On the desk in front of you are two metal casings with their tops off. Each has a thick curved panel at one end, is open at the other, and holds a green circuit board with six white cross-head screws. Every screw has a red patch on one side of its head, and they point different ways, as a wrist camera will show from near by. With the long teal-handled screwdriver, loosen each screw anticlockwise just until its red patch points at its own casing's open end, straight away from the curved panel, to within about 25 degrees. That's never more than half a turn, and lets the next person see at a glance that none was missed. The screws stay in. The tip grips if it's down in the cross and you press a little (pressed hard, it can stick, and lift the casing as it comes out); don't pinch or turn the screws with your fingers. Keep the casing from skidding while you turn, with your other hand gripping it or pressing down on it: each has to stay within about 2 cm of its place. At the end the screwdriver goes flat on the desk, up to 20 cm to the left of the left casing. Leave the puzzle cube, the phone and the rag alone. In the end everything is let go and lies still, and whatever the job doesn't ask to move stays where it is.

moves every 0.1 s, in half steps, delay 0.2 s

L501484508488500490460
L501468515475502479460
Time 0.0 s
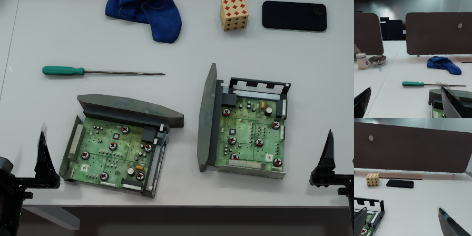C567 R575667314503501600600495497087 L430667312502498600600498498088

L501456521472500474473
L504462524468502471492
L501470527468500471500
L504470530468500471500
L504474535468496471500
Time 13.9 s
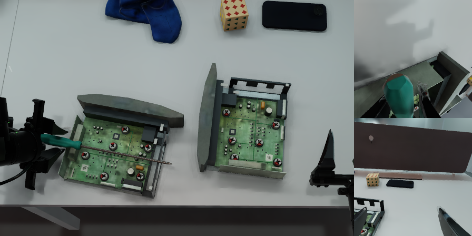C567 R575667314503501600600495497087 L441697322540583539517452586034

L499502498498500501480
L499502498498500501482
L499502498498500501482
L499502498498500501482
L499490498
L499478498
L500458500
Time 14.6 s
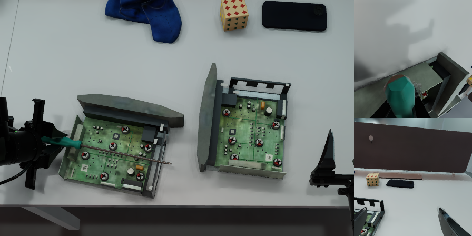C567 R575667314503501600600495497087 L441697322540583539516452586019

L500446500
L499464498
L501488496
hold
hold
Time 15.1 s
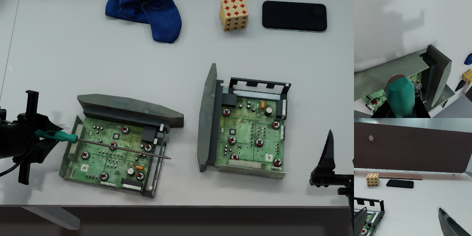C567 R575667314503501600600495497087 L441689322540583539517452586019

hold
L501490502513512500490
L503482501526524501490
L511474500532532501490
L515470501534534500490
L519468500536534500490
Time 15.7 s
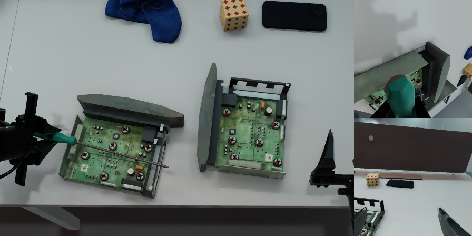C567 R575667314503501600600495497087 L441688321542580542524446581019

L520466497536534500490
L524462496536534500490
L526460495536534500490
L530456494536534500490
L531452493537534502490
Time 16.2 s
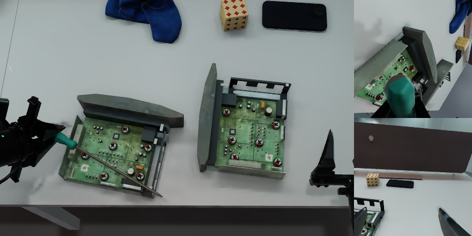C567 R575667314503501600600495497087 L445680319554568550543427553019

L533450492537534502490
L535448490534534500490
L536444489536534500490
L538444486536536500490
R471504491494488496460 L540444486536536500490
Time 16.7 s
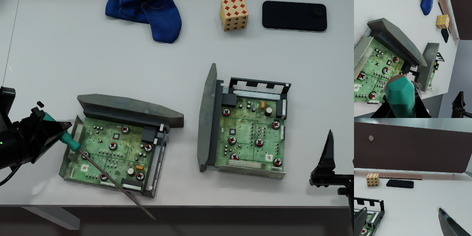C567 R575667314503501600600495497087 L450671316564557552553419524019

R441508483487476494460 L540442486534534500490
R457508488490484495460 L526462491523522498490
R460510484489486493460 L526462491523522498490
R446510481487480492460 L533454486528528501490
R460506484491484493474 L528460490523522500490
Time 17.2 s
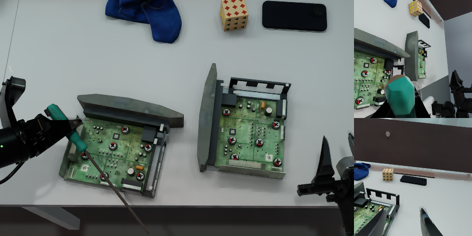C567 R565668311490508599599492511027 L457661313575546548556418492019

R463510486491486493493 L528462488523524498490
R447512483487480492500 L531456487527528499490
R459506487489484493500 L526462489523522498490
R461508486491486493500 L528462488523522498490
R447510483489480493500 L533456486528528501490
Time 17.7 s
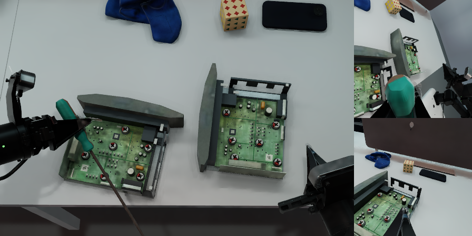C567 R552671307472518594595489530000 L463653311582539542554422467019

R461506486492484494500 L526462489523522498490
R460504489492486496500 L525468487523522498490
R443508484488480496500 L529460485527528499490
R457504488491484499500 L524466489523524498490
R458500490493484498500 L523468487523524498490
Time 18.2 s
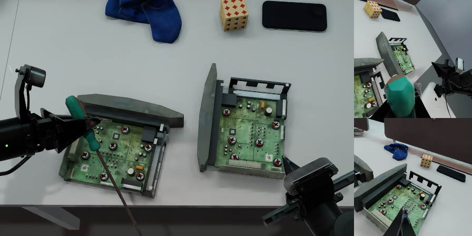C567 R540675303459529586587486547000 L468646308588534533547431446019

R441504483490478497500 L529464485528528501490
R455500486491482499500 L523468487523522498490
R453500487492482501500 L523472487523522498490
R439506484489478498500 L527468486527526499490
R452504485491482499500 L521472488523522498490
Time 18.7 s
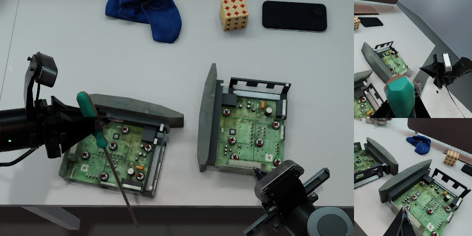C567 R531677300449536578580486559000 L472641307592531525539440430019

R452502485492482501500 L519474487523524498490
R438506482489476498500 L522472486527528499490
R450504486491480499500 L519476487521522499490
R450504486491480499500 L517478488523524498490
R438508482490476497500 L519476487527528499490
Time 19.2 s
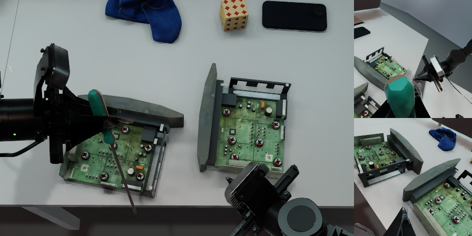C567 R518681295438547563567490574000 L477636305595528513525456414019

R452504483493482498500 L515482488520522497490
R450504484491480499500 L512486487522524496490
R443508484490478497500 L513488489525526498490
R452506483491480499500 L512490487520522497490
R459504487494482500500 L509502488518520496490
